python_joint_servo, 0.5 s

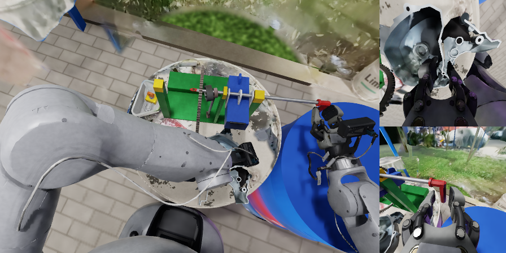R joints -28 -11 15 -104 -11 1 -16, 552 -303 226, 91 41 -6, 41 -91 -2, 33. L joints -39 -99 44 -99 -53 13 -24, 318 -88 73, 9 -23 -97, -84 -55 5, 20. Camera 233 -4 805, 27 8 -96, 28 -96 0
right.servo_j([-0.497, -0.185, 0.257, -1.813, -0.200, 0.018, -0.273])
right.gripper.move(0.033)
left.servo_j([-0.677, -1.735, 0.767, -1.732, -0.932, 0.229, -0.420])
left.gripper.move(0.020)

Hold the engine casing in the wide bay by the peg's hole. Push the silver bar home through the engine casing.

right.servo_j([-0.495, -0.191, 0.258, -1.808, -0.201, 0.019, -0.272])
right.gripper.move(0.032)
left.servo_j([-0.600, -1.729, 0.754, -1.698, -0.876, 0.264, -0.427])
